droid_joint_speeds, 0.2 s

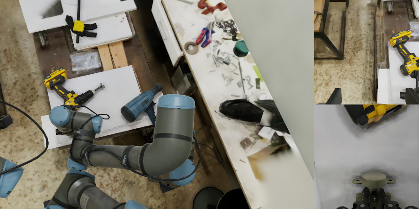R joints -26 -110 -112 -48 92 68, 354 149 50, 0 0 -100, -9 -100 0, 15. L joints -45 -53 -109 -86 72 40, 372 336 439, 49 1 -87, 2 -100 -1, 88. Camera 79 9 1216, 24 -26 -94, -33 -93 18

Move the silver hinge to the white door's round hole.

[0.00, 0.00, 0.00, 0.00, 0.00, 0.00, 0.57, 0.00, 0.00, 0.00, 0.00, 0.00, 0.00, 0.00]
